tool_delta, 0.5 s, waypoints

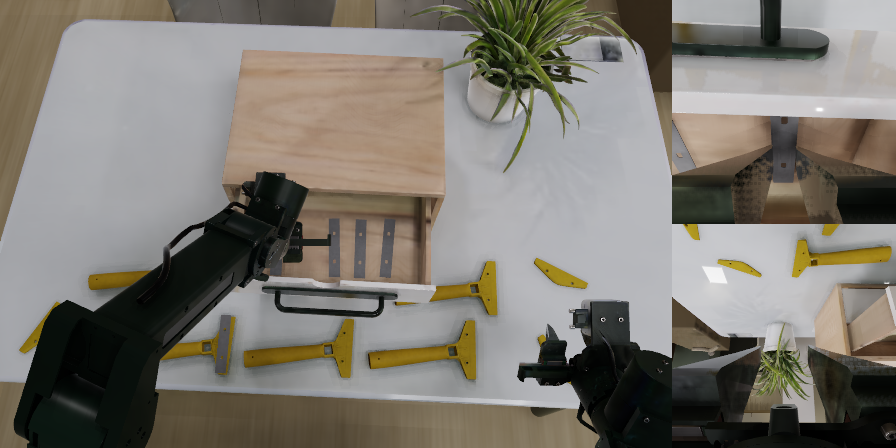R 305 735 154, 0 66 75, -100 -1 1, 44. L -97 810 313, 1 93 38, -100 0 1, 17. Camera 969, 0 92 39, 100 1 0

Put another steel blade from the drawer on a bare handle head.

R500500500500500500501 L475504439500499500491
